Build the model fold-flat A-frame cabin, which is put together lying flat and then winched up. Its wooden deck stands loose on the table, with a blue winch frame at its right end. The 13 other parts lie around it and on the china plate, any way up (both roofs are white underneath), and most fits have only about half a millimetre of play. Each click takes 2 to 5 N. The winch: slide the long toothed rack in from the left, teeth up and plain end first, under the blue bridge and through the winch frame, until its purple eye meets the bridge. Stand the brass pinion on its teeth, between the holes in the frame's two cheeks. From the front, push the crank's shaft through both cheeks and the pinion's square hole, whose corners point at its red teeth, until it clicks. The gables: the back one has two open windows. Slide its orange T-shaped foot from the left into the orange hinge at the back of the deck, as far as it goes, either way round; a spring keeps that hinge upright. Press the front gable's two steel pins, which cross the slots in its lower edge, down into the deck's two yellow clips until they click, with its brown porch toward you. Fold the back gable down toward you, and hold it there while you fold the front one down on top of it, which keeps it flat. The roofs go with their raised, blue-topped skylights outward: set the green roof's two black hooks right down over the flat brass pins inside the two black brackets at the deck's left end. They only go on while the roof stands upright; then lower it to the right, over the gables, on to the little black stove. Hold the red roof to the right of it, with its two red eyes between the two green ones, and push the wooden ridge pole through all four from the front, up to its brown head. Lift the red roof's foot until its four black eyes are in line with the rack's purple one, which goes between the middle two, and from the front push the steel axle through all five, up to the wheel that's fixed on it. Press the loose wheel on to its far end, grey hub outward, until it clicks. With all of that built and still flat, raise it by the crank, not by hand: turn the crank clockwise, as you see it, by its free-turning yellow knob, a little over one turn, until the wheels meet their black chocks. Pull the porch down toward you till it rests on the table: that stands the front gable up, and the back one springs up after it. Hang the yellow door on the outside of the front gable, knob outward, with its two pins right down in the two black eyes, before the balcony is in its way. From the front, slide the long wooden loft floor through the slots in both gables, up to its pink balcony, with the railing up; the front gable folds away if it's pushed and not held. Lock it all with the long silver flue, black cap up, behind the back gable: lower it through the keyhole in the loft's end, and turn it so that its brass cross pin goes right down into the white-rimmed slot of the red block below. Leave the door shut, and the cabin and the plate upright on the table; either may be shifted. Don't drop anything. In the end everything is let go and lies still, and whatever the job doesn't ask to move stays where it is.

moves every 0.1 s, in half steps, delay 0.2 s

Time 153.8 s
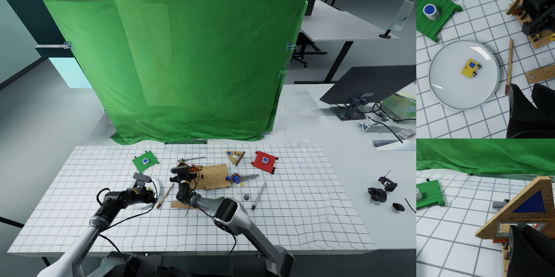C549 R461712380482541589598500519009 L431692335518587545594498466023

R501504503
R499504502
R497504501
R499504502
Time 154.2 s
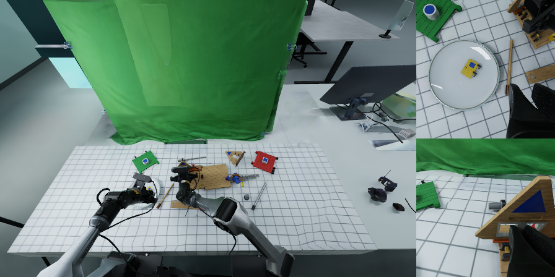C549 R463712381485541590599501517009 L431692335518587545594498466023

hold
hold
R496502500
R496502500
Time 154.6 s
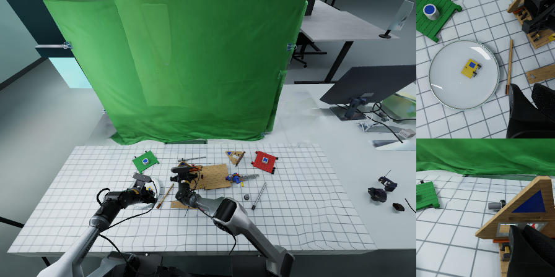C549 R462712381485541590599500516009 L431692335518587545594498466023

hold
R496502498
hold
R505502503497502501491
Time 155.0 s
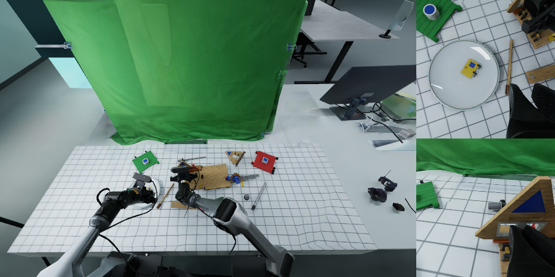C549 R462712381486541590599500516009 L431692335518587545594498466023

R515500506499504502491
R520500506
R526498507500506500491
R537500508
R546502508
R550502508
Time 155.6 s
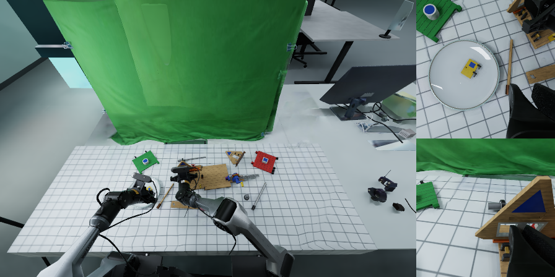C549 R463712381486541590599500516009 L431692335518587545594498466023

R550502508
R539500507
R537500508
R539502507
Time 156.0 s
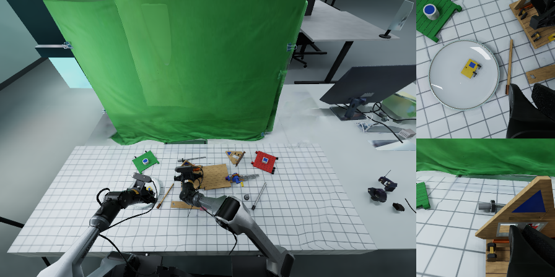C549 R468712382486541590599500515009 L431692335518587545594498466023

R544502507
R547502509499506497491
R552502513499506497492
R553502516499508497492
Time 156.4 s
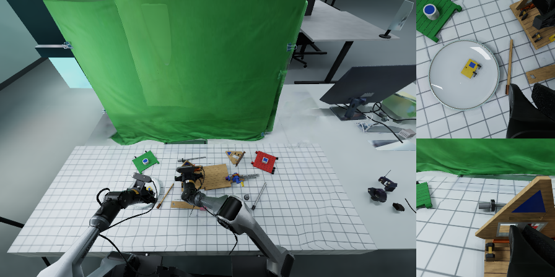C549 R468712381484541590599502517009 L431692335518587545594498466023

R556502518500510496492
R560502520500512496492
R557502520500512496492
R557502520502514496492
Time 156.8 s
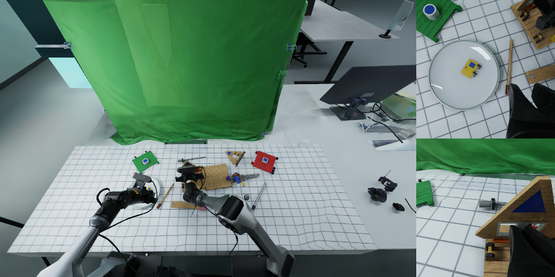C549 R469712380481542589598502520009 L431692335518587545594498466023

R557502520502514496492
R554502521502514496492
R554502521502514496492
R556502522502516496492
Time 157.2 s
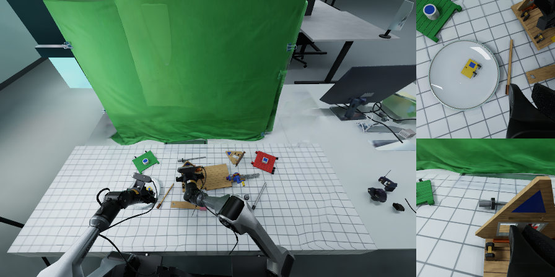C549 R469712380481542589598502520009 L431692335518587545594498466023

R551502519502514496492
R549502519502514496492
R544500518502512496492
R533500515502510496492
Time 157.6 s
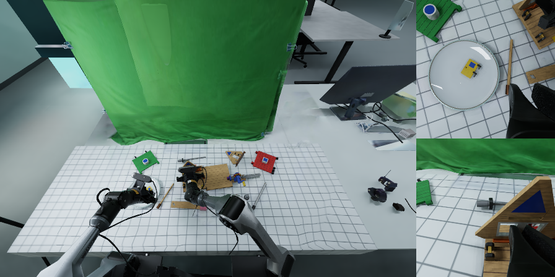C549 R471712381482542589598502519009 L431692335518587545594498466023

R522500509501508498492
R509500505
hold
R496500500
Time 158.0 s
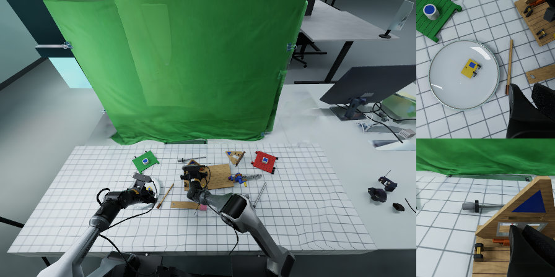C549 R476712383487542590599501514009 L431692335518587545594498466023

R496500500
R496500500
R494500499
R496500500
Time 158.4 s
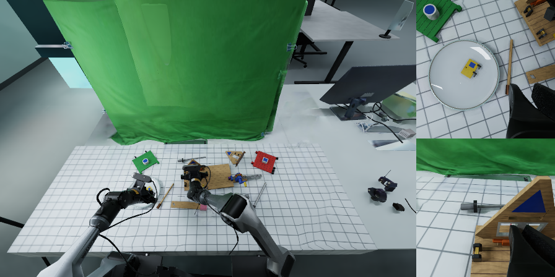C549 R477712383488542590599501513009 L431692335518587545594498466023

R496500500
R494500499
R496500500
R496500500
R494498499503498499492
R492496498504496497492
R495496497
R498496499
R501498498
R503498499
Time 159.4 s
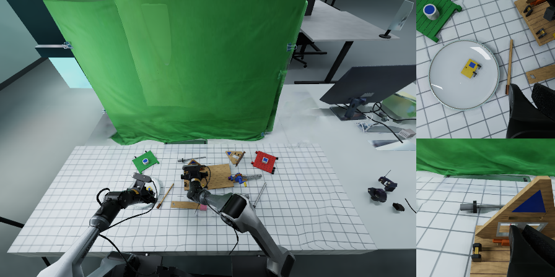C549 R477712383488541590599500513009 L431692335518587545594498466023

R507498499
R512498499
R515498501
R520498501
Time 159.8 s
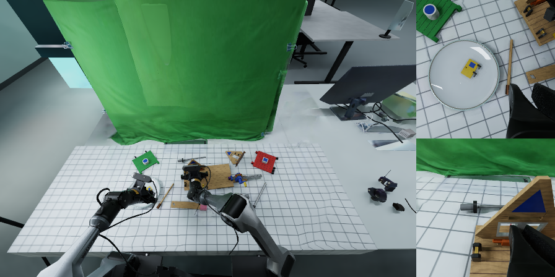C549 R477712383487541590599500514009 L431692335518587545594498466023

R521500502
R521500502
R515500501
R513498500
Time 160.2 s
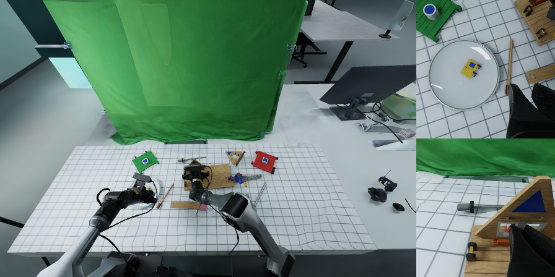C549 R479712383487540591599500514009 L431692335518587545594498466023

R511500501
R511500501
R511500501
R511500501
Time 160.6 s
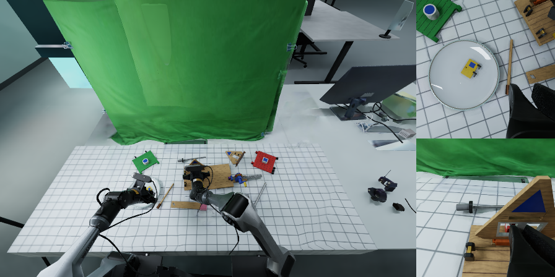C549 R479712383487540591599500514009 L431692335518587545594498466023

R509500500
R509500500
R509500500
R507500499
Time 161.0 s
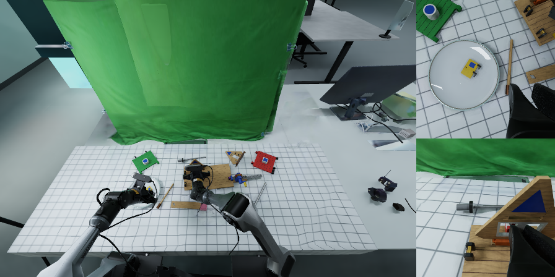C549 R479712383486541590599501515009 L431692335518587545594498466023

R506500501
hold
hold
R498498499500500500514
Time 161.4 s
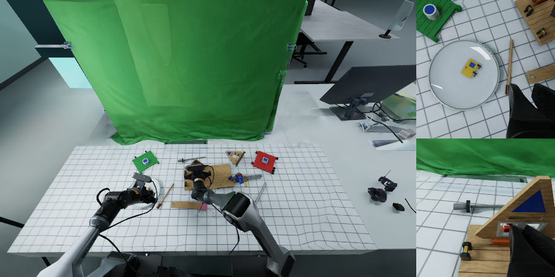C549 R481712384486541590599500515009 L431692335518587545594498466023

R498500499500500500509
R496500498500500500505
R489498494
R491498495
R491498495
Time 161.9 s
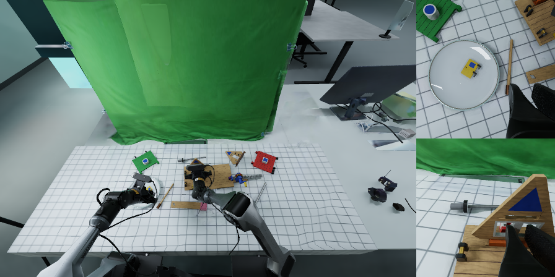C549 R482712384487541590599498515018 L431692335518587545594498466023

R491498495
R491498495
R493498496
R492498498
R492498498
R492498498
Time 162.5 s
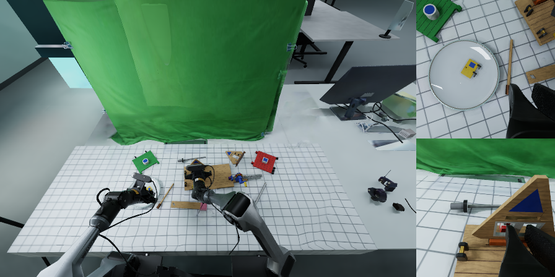C549 R482712384488541590599498514018 L431692335518587545594498466023

R494498499
R494498499
R494500499
R494500499
R494498499
R496498500
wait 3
R500498487
R500494478
R502492474
R502488479
R506486483
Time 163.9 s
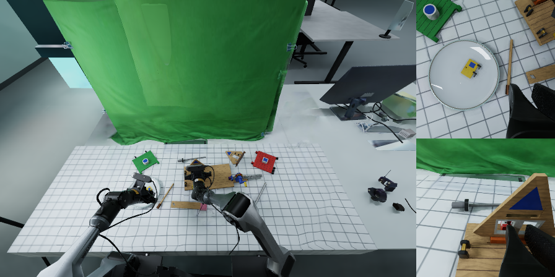C549 R481712383487542590599499515018 L431692335518587545594498466023

R511486483
R512486481
R510486480
R509486482
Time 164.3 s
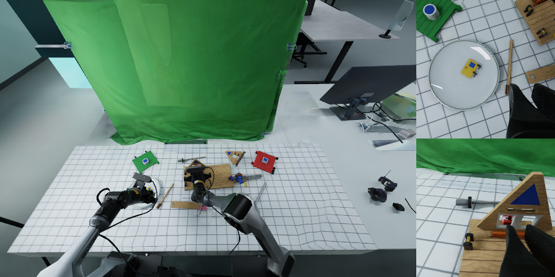C549 R481711380486542590599499516018 L431692335518587545594498466023

R509490487
R508492493
R509494496
R508494497
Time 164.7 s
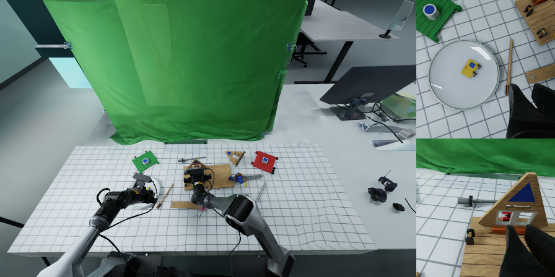C549 R481710378486542590599499516018 L431692335518587545594498466023

R508494497
R508492497
R506494497
R504496497
hold
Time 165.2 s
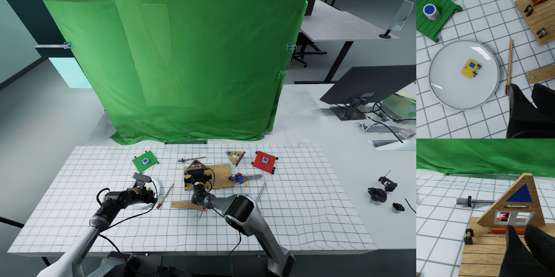C549 R482709377487541590599499515018 L431692335518587545594498466023

hold
hold
R482464491498492512540
R464426479496482525540
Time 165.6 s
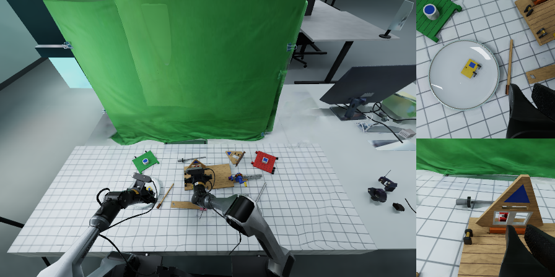C549 R482709377487541590599499514018 L431692335518587545594498466023

R449404476493474535526
R441402479492470537507
R440414480490468533500
R439422482488466532500
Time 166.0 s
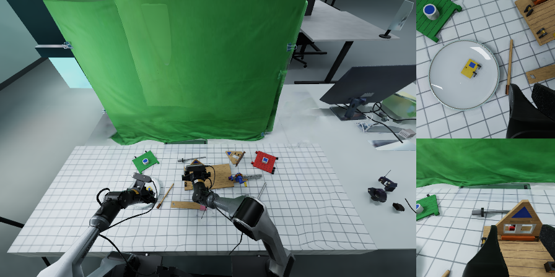C549 R477697374475539588597513522058 L431692335518587545594498466023

R444422487485464528500
R446420488484462528500
R458428490480462521500
R469436491474464516500
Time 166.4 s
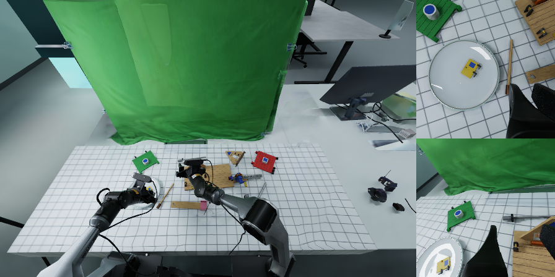C549 R468684371453539579587533536059 L431692335518587545594498466023

R497460501468472501500
R520480510463478492500
R551506524462494483500
R571520532465504475500
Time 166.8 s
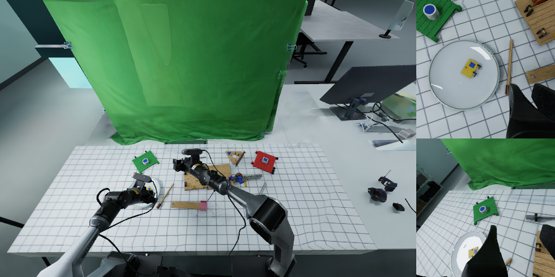C549 R463674370436544563576547545059 L431692335518587545594498466023

R559524526475506478500
R563532530478510477500
R568536533478514477500
R567536532480516478500
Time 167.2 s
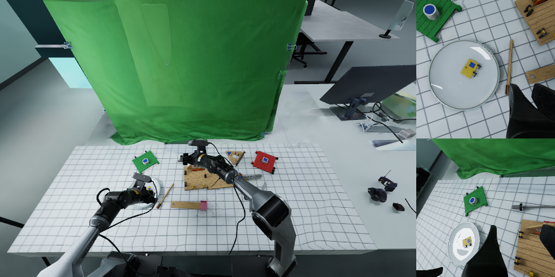C549 R472674374441560554581547536059 L431692335518587545594498466023

R572534535481520479500
R577534538482522477500
R575532534483522480500
R579532534486524479500
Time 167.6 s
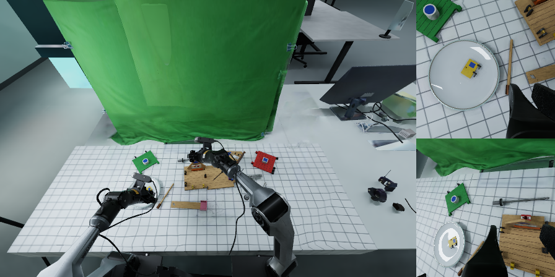C549 R483678379453571552588542523059 L431692335518587545594498466023

R584534534486526479500
R577530533487524482500
R582532533487526482500
R585532532488528480500
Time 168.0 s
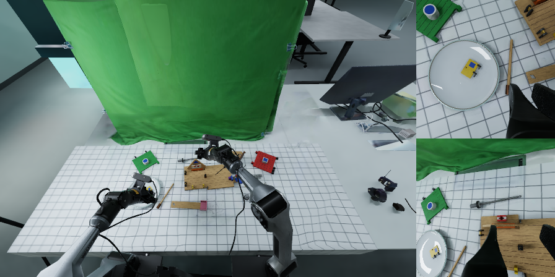C549 R494683384467579552594534508059 L431692335518587545594498466023

R579530530490526481500
R584530530490528481500
R589530528491530482500
R584528525491528482500
